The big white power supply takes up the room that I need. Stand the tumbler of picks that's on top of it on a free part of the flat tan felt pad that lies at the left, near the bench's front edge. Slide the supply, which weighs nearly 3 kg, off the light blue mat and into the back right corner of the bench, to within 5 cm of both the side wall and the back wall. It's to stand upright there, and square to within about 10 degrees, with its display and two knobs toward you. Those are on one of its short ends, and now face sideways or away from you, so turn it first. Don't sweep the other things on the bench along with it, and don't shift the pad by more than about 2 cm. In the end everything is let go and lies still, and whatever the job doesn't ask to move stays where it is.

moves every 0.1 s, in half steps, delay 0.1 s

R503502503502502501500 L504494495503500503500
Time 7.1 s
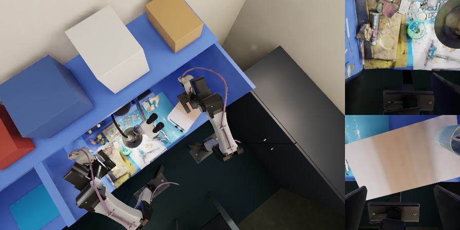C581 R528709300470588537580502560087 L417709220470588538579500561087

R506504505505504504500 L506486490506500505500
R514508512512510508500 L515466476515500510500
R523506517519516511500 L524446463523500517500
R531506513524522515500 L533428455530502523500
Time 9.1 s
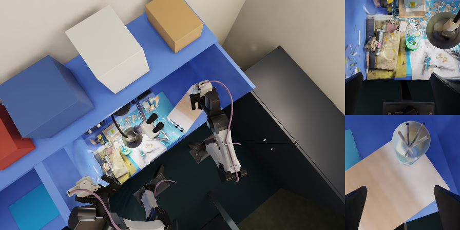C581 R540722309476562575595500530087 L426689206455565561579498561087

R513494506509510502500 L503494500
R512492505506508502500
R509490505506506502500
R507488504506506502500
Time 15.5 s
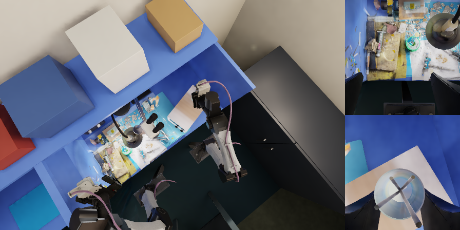C581 R535719310465554576591500542045 L426689206454564562580499560087

R461536419490464497490
R459530418493462496490
R459532415493460496490
R463536421491462495490
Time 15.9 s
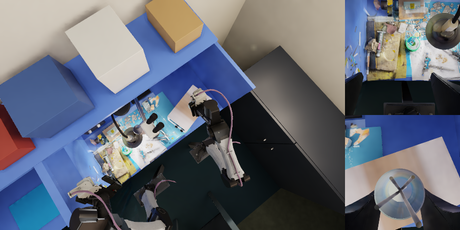C581 R529719297451555568581499558045 L426689206454564562580499560087

R463534421491462495490
R461536419491462495490
R464536422491464495490
R465534420492464494490
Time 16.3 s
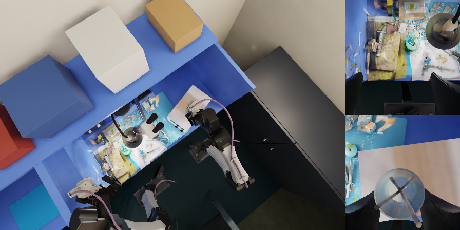C581 R524719286440554559570499572045 L426689206454564562580499560087

R465532418492464494490
R468536423491468492490
R471538426491472489490
R471538426491474489490
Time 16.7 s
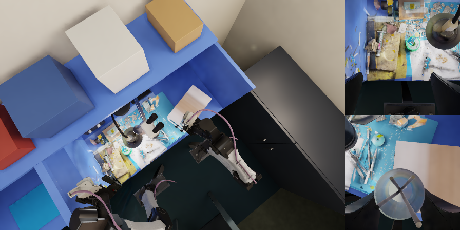C581 R517719270426553542549499587045 L426689206454564561580499560087

R475538434492478491490
R473542440493482489490
R466544442493482489490
R463544445495484490490
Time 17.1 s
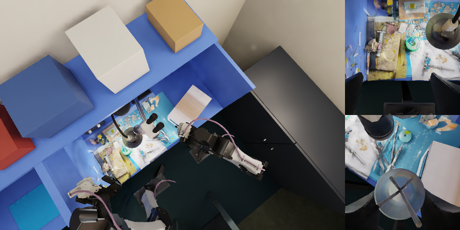C581 R511720256419553525529500596045 L426689206454564561580499560087

R457546452496488489490
R450552454498488487490
R445558456497488485490
R443562456499488486490
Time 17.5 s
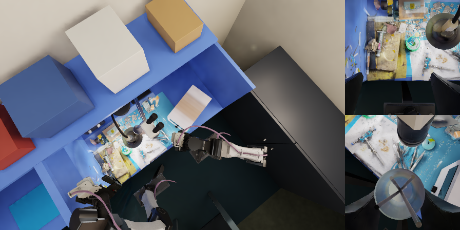C581 R502722246416553513515500599045 L426689206454564561580499560087

R441562455500488487490
R441562455500486487490
R461558472502492486490
R461558469502492486490
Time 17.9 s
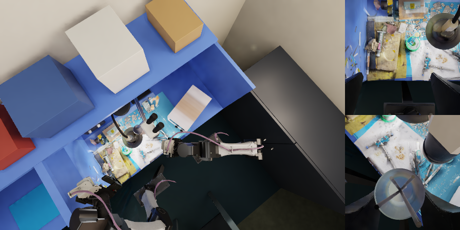C581 R492725239415553504506500600045 L426689206454564561580499560087

R453558463502488488490
R442558453501484490490
R463560466502488486490
R463564463502486486490
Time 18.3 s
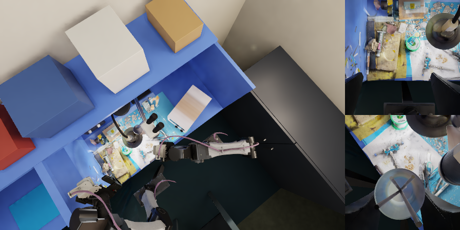C581 R482730233416555498498500600045 L426689206454564561580499560087

R454556458502484488490
R441560449503482490490
R460554461502484488490
R456542462502486491490
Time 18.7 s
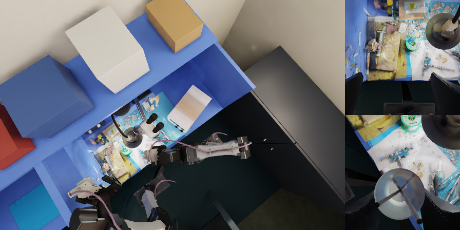C581 R474736228418557493492500600045 L426689206454564561580499560087

R444532460503488497490
R428534455503486497490
R450530466501488496490
R449526467501490496490
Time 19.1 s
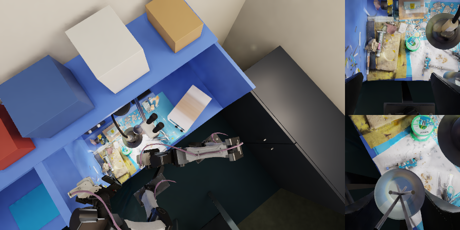C581 R464741223419558488486500599045 L426689206454564561580499560087

R439524464501492498490
R423528458501492498490
R446532467503494497490
R447532470503494497490
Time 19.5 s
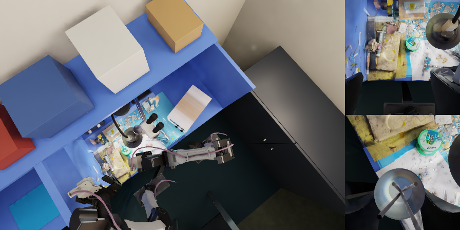C581 R453744218420558486483500599045 L426689206454564561580499560087

R438528468503494497490
R422532462501494498490
R444532468501494496490
R446536467501494496490
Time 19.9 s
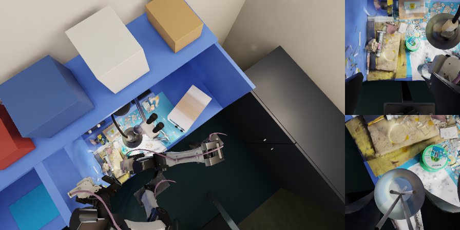C581 R443747215419557485482500598045 L426689206454564561580499560087

R439532464503494497490
R426538458503494497490
R445536466503496497490
R448540469
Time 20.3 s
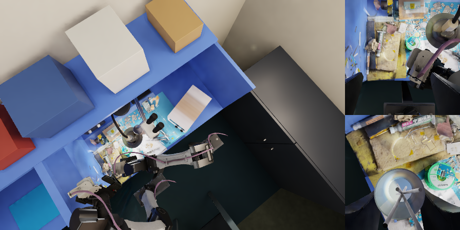C581 R431751211420558483480500598045 L426689206454564561580499560087

R439540467501496498490
R430544464
R433560464501494496490
R435566463502494494490
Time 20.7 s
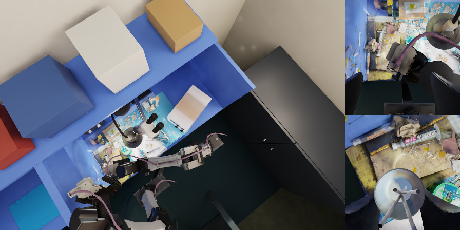C581 R422753208420557483479500598045 L426689206454564561580499560087

R456556468502494494490
R469558471502496494490
R475560474503496497490
R481564476
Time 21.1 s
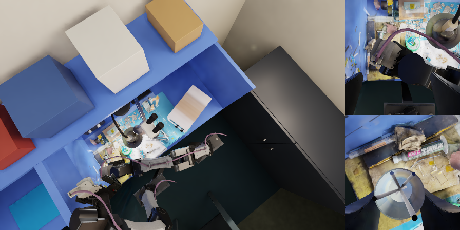C581 R413760205420557482478500598045 L426689206454564561580499560087

R490568481502496494490
R499560483504496493490
R500548484502498494490
R502538486
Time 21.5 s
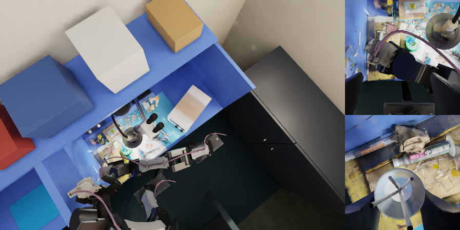C581 R411766204420558482478500598045 L426689206454564561580499560087

R502534486
R505534485
R506536487502498494490
R506536487502498494522
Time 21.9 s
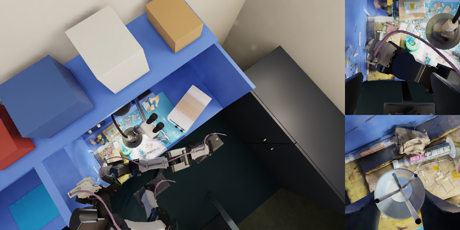C581 R411765204420557482478500598045 L426689206454564561580499560087

R506536487502498494522
R506534490502498494515
R505528494
R504518501
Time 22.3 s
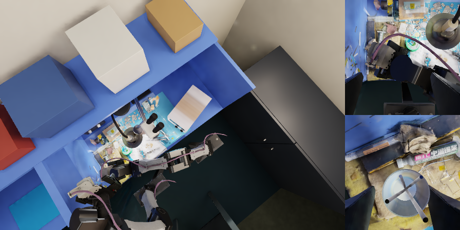C581 R411768202421558481477500597066 L426689206454564561580499560087

R503508503
R515494505
R529484506
R553462511
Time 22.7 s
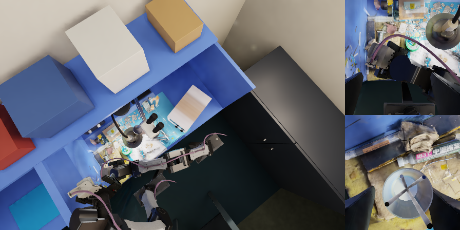C581 R412770202422559481476500597066 L426689206454564561580499560087

R571430513
R563404509498500509500
R552404507498500509500
R536440507
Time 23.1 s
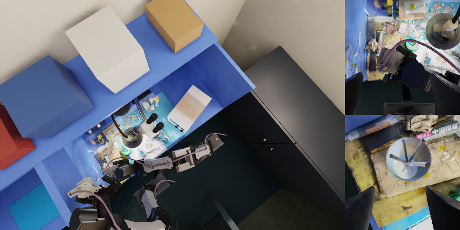C581 R420765203422560481476500597066 L426689206454564561580499560087

R526476506
R522492505
R519492506
R517488504
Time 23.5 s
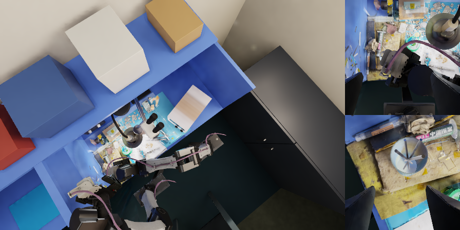C581 R422761204421559480476500597066 L426689206454564561580499560087

R516488506
R512484505
R504480501
R502486501
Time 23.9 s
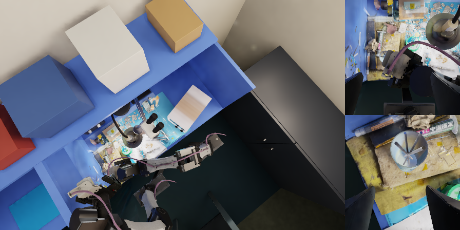C581 R424760204422559480476500597066 L426689206454564561580499560087

hold
R502504501
R502506501
hold
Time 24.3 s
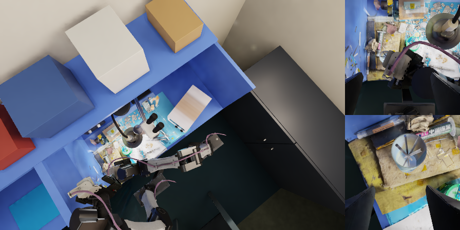C581 R424759204422559481476500597066 L426689206454564561580499560087

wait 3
R512498505
R522496511
R546486521500504500500
R559472529500506503500
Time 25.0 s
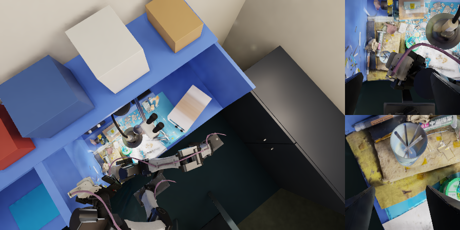C581 R428761205423561481476500597065 L426689206454564561580499560087

R550466527499506504500
R549466529498506506492
R555474534497508503492
R567480539497508500494
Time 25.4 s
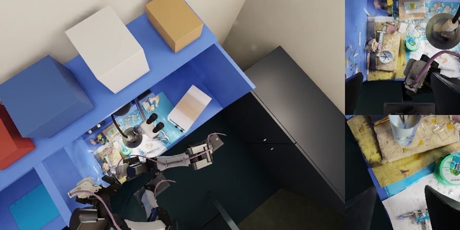C581 R439757209423561483477499597060 L426689206454564561580499560087

R545480530499508502500
R547480535497510500495
R557486541498510499495
R570488547498512496500
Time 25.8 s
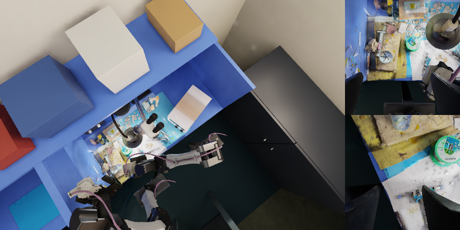C581 R449753212422561484479499598054 L426689206454564561580499560087

R550484537498510499500
R548484536497510500495
R556490540498510499495
R569490546500510497500
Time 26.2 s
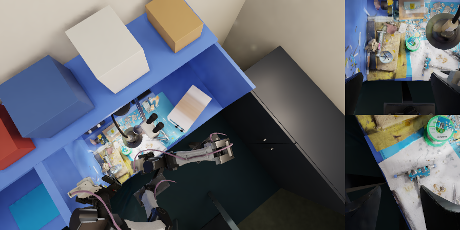C581 R462750218422562487482499598048 L426689206454564561580499560087

R548486536498510499500
R547486537498512499493
R553490543498514496493
R565488550500518494500
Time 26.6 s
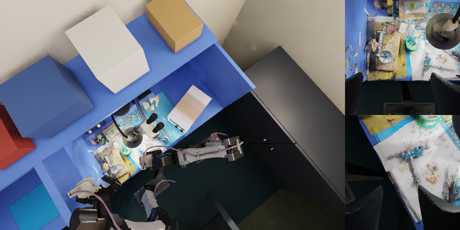C581 R471747222422562489486499599043 L426689206454564561580499560087

R543486539498516499500
R540486542498520499492
R549492550500524494492
R558488558498528493493
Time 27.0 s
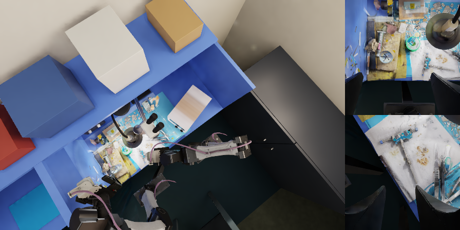C581 R481744228423564495493499600036 L426689206454564561580499560087

R540484545498522499500
R539486547497524497487
R547490550498526493488
R554484560498532493493
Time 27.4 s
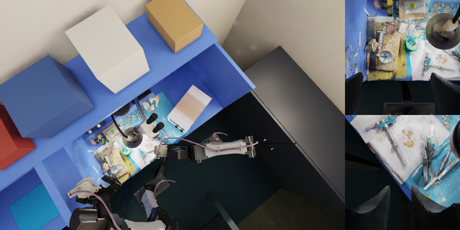C581 R491742235425566503504499600023 L426689206454564561580499560087

R536480547498526499500
R534474547497526500492
R541470551498528499492
R549462557498532499493
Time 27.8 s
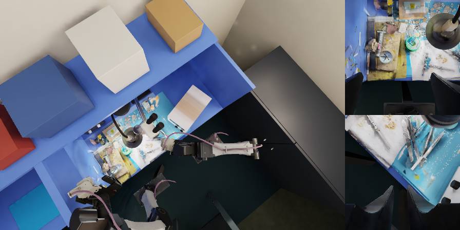C581 R503742244431571514519498598013 L426689206454564561580499560087

R527456542499524504500
R528460545498526506495
R538466551497528503500
R547470553497530500500
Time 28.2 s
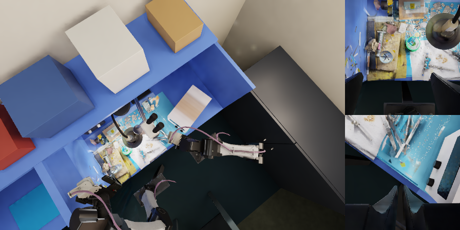C581 R512739252435571525535498594004 L426689206454564561580499560087

R545466552496530502500
R547470553497530500500
R538474545497524500500
R539476544496524502500
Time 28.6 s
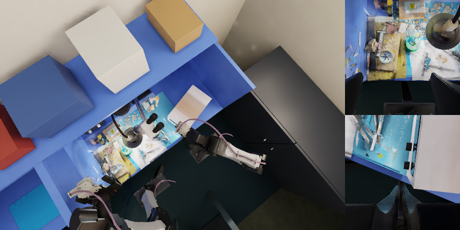C581 R522737261444574538554498584004 L426689206454564561580499560087

R543476548496524502500
R539476541496520502500
R537480542499516502496
R540486545499514502500
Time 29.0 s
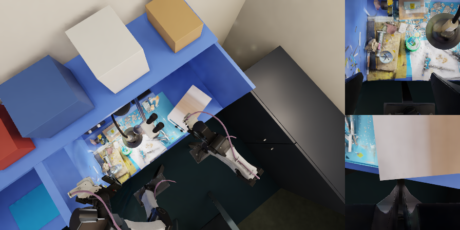C581 R532737269454576546570499572000 L426689206454564561580499560087

R540490545499514502500
R542498544499506504500
R542506546499504504500
R545514549499500504500
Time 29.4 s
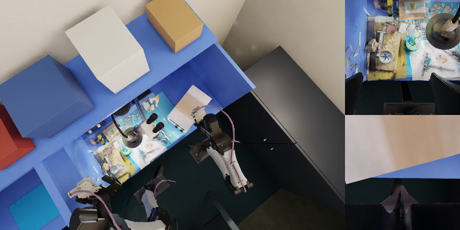C581 R543737277463576554581498558000 L426689206454564561580499560087

R522516532499492504500
R521522537500490506500
R528526545502492507500
R541534553502496507500
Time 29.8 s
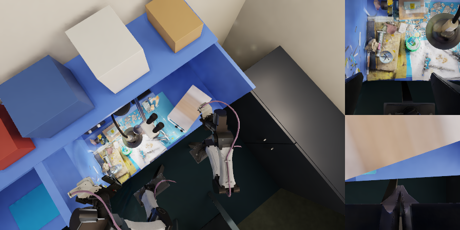C581 R549739281465575556584498555000 L426689206454564561580499560087

R523528538499492507500
R519530540502488507500
R522530548505488510500
R528538550503490508500
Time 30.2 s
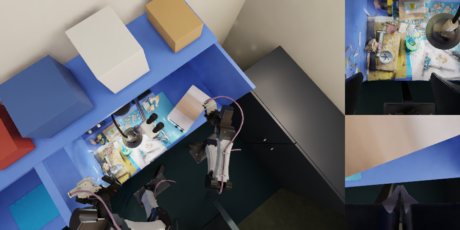C581 R557745290466574558585497553000 L426689206454564561580499560087

R515530534502488510500
R508524531503488508500
R505520531505488510500
R507522529503490508500
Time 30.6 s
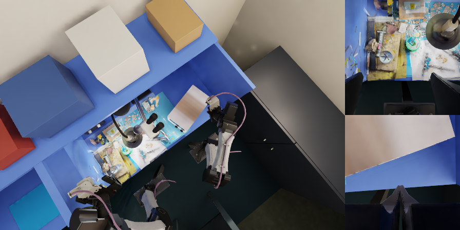C581 R561749295464573558583497555000 L426689206454564561580499560087

R506522524502492510500
R503516521502492510500
R502514520502492510500
R500512518503494508500
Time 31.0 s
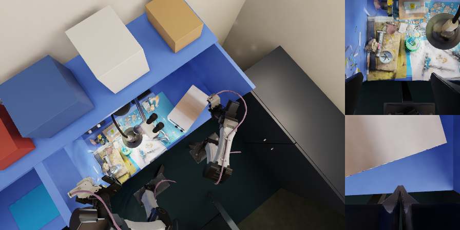C581 R562753298462573556582499557000 L426689206454564561580499560087

R501512517502494507500
R501514517501494508500
R503512515501494508500
R498508512501496508500
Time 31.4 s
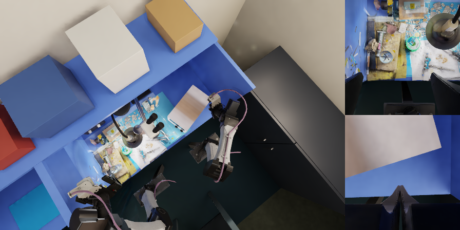C581 R563754299461573556582499558000 L426689206454564561580499560087

R495504509502496507500
R496502507501496508500
R495502506501496508500
R495502506501498508500
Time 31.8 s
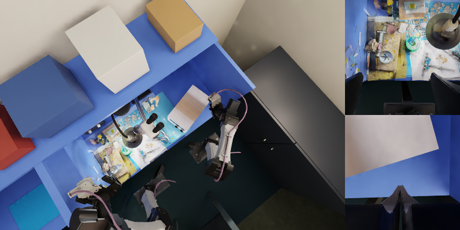C581 R564755300460573556581499558000 L426689206454564561580499560087

R495500506502498507500
R498500506
hold
hold
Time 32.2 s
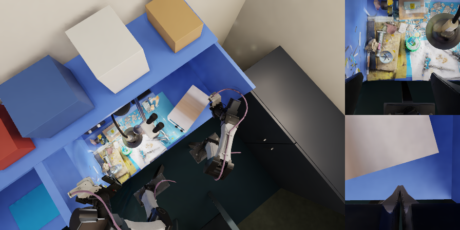C581 R563755301458571556581501559000 L426689206454564561580499560087

hold
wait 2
R499500502
R495500503
R487500510
